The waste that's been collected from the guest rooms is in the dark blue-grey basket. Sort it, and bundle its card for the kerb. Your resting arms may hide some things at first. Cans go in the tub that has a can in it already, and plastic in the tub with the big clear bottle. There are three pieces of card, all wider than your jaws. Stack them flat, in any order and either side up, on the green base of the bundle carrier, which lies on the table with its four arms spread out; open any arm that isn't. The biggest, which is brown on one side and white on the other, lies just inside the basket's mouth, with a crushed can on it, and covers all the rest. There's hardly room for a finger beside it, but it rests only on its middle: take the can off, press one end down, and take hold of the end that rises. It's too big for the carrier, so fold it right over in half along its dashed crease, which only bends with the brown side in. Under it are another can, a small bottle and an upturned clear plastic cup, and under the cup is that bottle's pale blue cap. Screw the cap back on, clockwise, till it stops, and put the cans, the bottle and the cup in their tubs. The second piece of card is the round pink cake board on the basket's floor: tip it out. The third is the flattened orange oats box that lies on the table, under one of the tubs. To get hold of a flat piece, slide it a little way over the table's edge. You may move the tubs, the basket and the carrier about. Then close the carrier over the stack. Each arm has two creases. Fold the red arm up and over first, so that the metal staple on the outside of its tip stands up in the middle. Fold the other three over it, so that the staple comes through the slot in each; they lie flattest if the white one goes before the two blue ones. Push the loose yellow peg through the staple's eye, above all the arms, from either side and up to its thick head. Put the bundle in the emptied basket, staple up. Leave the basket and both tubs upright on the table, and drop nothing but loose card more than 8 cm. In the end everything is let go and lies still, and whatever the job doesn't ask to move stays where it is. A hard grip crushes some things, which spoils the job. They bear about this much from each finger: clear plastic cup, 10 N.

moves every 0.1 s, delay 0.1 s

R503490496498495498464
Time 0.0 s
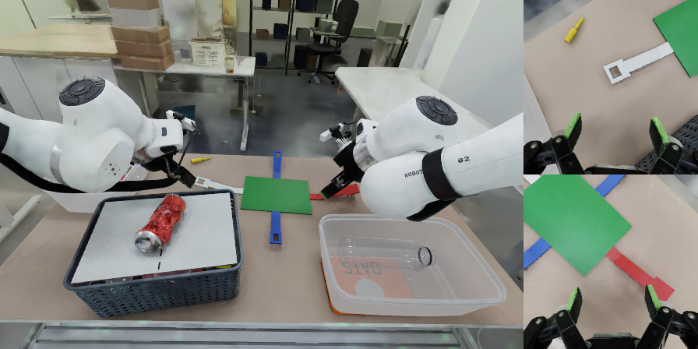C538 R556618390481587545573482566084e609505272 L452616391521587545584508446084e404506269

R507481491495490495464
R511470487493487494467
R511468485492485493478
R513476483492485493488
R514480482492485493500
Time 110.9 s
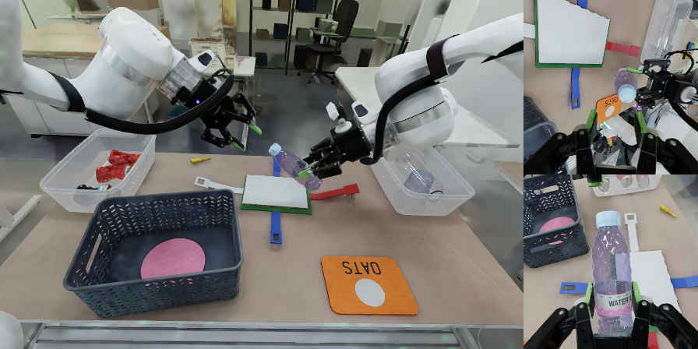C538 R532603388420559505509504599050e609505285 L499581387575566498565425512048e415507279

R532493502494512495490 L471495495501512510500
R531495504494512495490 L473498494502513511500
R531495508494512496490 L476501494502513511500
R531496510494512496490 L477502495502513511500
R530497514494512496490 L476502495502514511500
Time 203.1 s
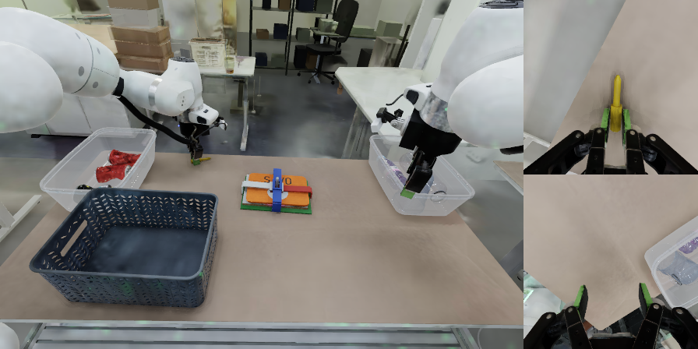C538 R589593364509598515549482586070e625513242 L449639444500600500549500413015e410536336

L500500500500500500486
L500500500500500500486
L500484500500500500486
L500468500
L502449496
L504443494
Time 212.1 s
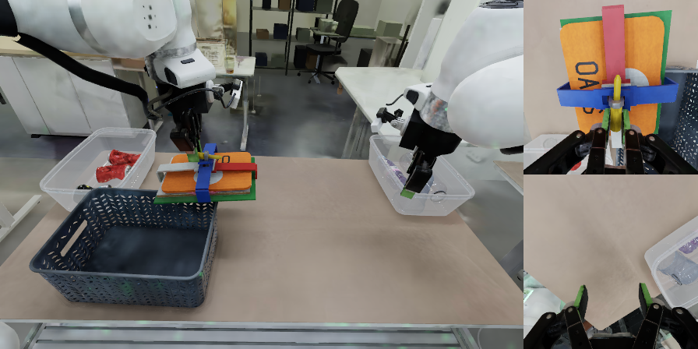C538 R589593364509598515549482586070e625513242 L468583369508600499495500400014e415508257

L474499479e489506472
L474499479500499500490
L473500479
L474499479
L474499479
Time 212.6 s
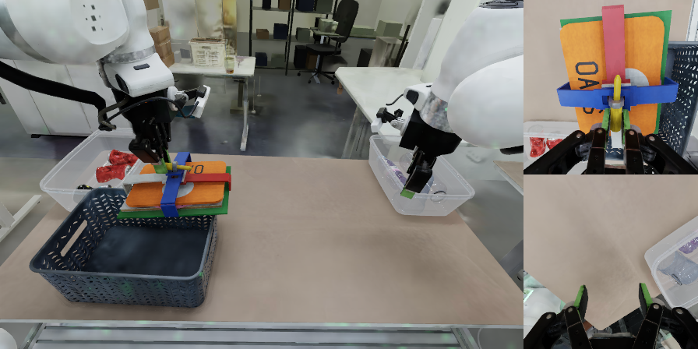C538 R589593364509598515549482586070e625513242 L454582357508600499496500400014e412513242

L474499479
L474499478500500500490
L474501479
L474504480501499501490
L479515484
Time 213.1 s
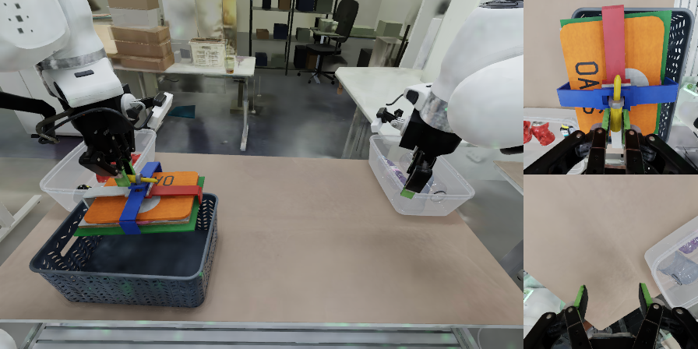C538 R589593364509598515549482586070e625513242 L441583346507600499497500400014e409519228

L485524488e489510486
L493532496500500501490e490503496
L498533501
L500533502
L501533502
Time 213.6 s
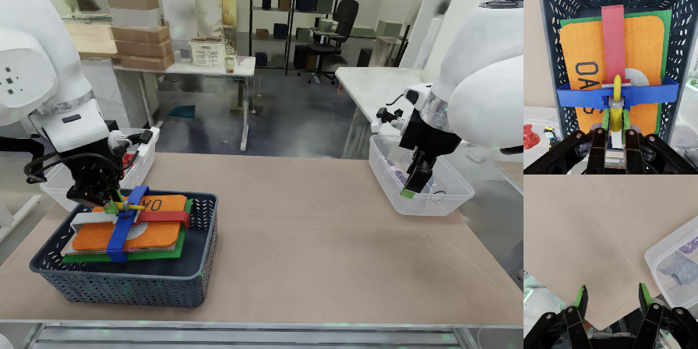C538 R589593364509598515549482586070e625513242 L435597342505600499497499400014e407523223

L501533501
L501533502501500501490
L501533502
L502530502
L502519501
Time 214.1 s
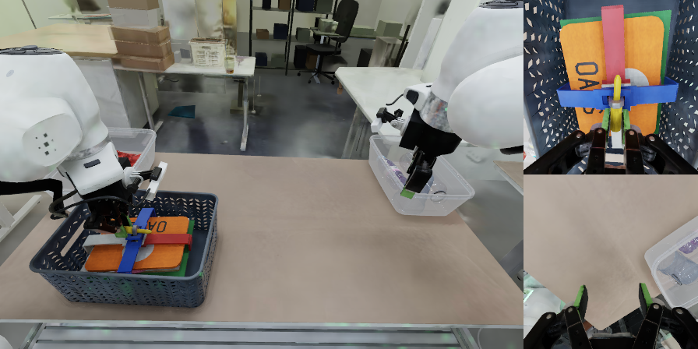C538 R589593364509598515549482586070e625513242 L435614342504600500497500400014e407521226

L502514501500500501490
L501514501
L501516502
L501513502500500501490
L503508501500500502490
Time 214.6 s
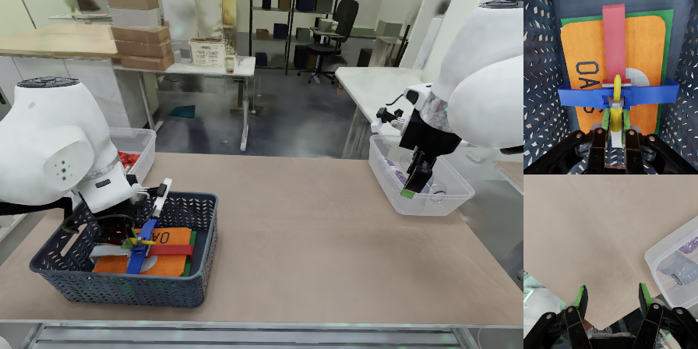C538 R589593364509598515549482586070e625513242 L435623342503600499497499400014e408518230

L503507501501500502490
L501506502
L503504501
L507502499
L509501500
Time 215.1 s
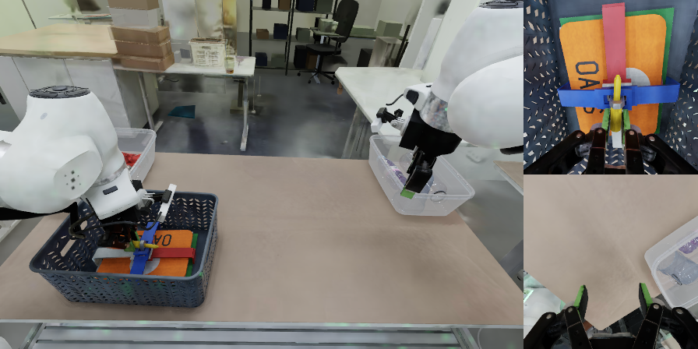C538 R589593364509598515549482586070e625513242 L436625342500600500497500400014e409517231

L506501500
L502502500
L501502500
L501502500
L501502500
L501502500
hold
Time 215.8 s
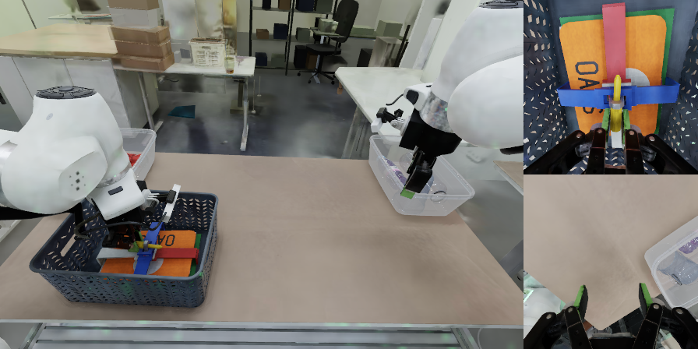C538 R589593364509598515549482586070e625513242 L438625342500600500497500400014e408517232

hold
hold
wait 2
L500500500500500501526
L500500500500500501526
L500499500500500501526
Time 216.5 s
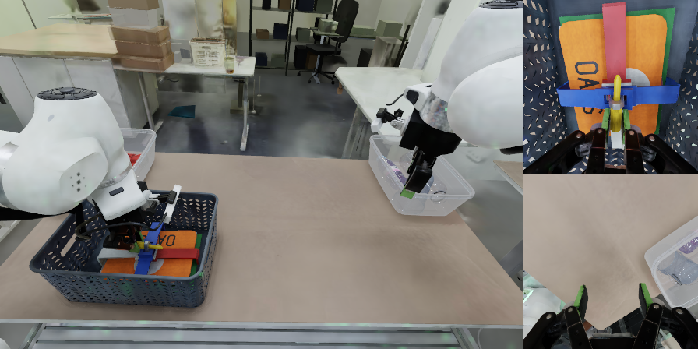C538 R589593364509598515549482586070e625513242 L438626342500600500497500400018e408517232

L499499501500500500517
L499499500500500500507
hold
L499485500
L500471500
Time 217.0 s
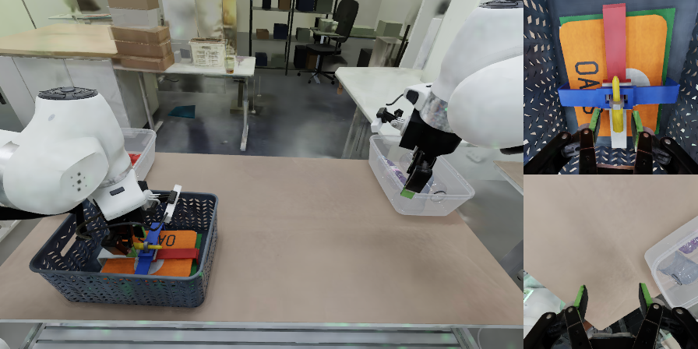C538 R589593364509598515549482586070e625513242 L438625342500600500497500400040e408517231

L499453499
L499449498
L499447499
L499448499
L499448499
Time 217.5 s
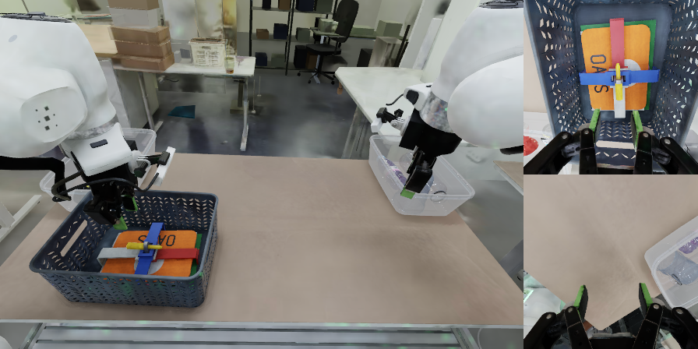C538 R589593364509598515549482586070e625513242 L438601342500600501497501400039e407522225

L499447499
L499469499
L499492499
L500506500
L502502501
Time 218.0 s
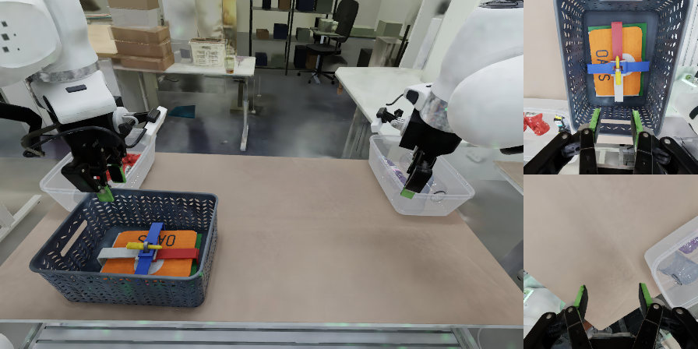C538 R589593364509598515549482586070e625513242 L438585342500600500497500400039e407522224

L502498499
hold
hold
hold
hold
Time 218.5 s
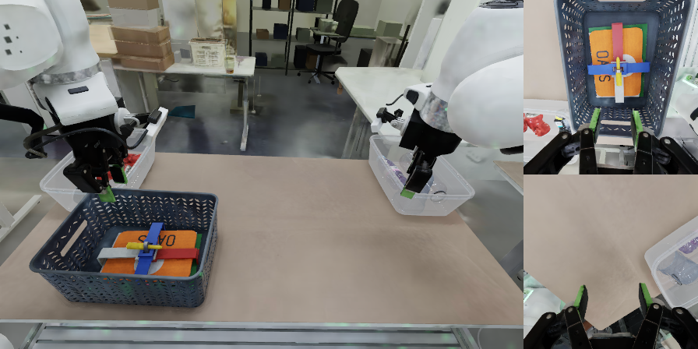C538 R589593364509598515549482586070e625513242 L438585342500600500497500400039e407522224

hold
hold
hold
hold
hold
